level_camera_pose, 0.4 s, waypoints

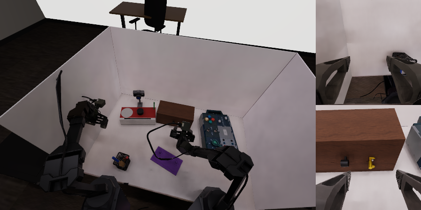R 195 831 468, 21 49 85, 97 2 -24, 68. L -329 731 422, 2 100 8, 96 0 -28, 69. Camera 987, 2 78 63, 100 -3 0
R549708367521549585597502476068 L418683355502600508596500472069

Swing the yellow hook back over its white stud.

R548709366520550584597501477069
